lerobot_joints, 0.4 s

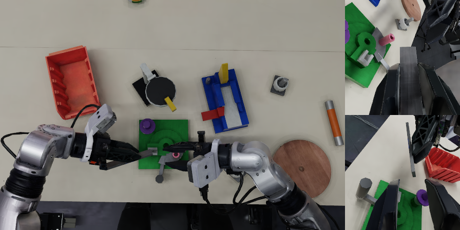R joints -28 -34 27 -27 6 12 57, 213 41 141, 1 94 -35, 88 16 45, 28. L joints -33 67 -17 -3 -65 70 -67, 219 115 130, -9 -91 -41, -57 -29 77, 19. Camera 146 33 851, 21 0 -98, 2 -100 0
{"right_j1.pos": -27.7, "right_j2.pos": -34.0, "right_j3.pos": 26.7, "right_j4.pos": -27.2, "right_j5.pos": 6.0, "right_j6.pos": 11.9, "right_j7.pos": 57.4, "right_grip.pos": 34, "left_j1.pos": -33.5, "left_j2.pos": 67.1, "left_j3.pos": -16.9, "left_j4.pos": -3.0, "left_j5.pos": -65.2, "left_j6.pos": 69.5, "left_j7.pos": -66.6, "left_grip.pos": 23}

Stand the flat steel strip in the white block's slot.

{"right_j1.pos": -28.0, "right_j2.pos": -33.8, "right_j3.pos": 27.3, "right_j4.pos": -27.7, "right_j5.pos": 5.5, "right_j6.pos": 12.3, "right_j7.pos": 57.2, "right_grip.pos": 32, "left_j1.pos": -44.1, "left_j2.pos": 60.5, "left_j3.pos": -27.1, "left_j4.pos": 5.8, "left_j5.pos": -63.4, "left_j6.pos": 76.1, "left_j7.pos": -73.1, "left_grip.pos": 9}
